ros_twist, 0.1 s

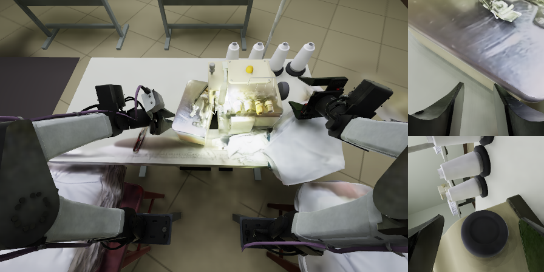R 446 -313 109, 90 12 -41, -42 0 -91, 87. L 347 125 69, 39 -86 -33, -92 -39 -6, 34. Camera 68 -3 554, 41 3 -91, 3 -100 -2

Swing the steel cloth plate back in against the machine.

right_twist: {linear: {x: 0.000, y: 0.000, z: 0.000}, angular: {x: 0.00, y: 0.00, z: 0.00}}
right_gripper: {position: 0.087}
left_twist: {linear: {x: -0.007, y: -0.053, z: 0.001}, angular: {x: -0.01, y: 0.04, z: -0.03}}
left_gripper: {position: 0.034}
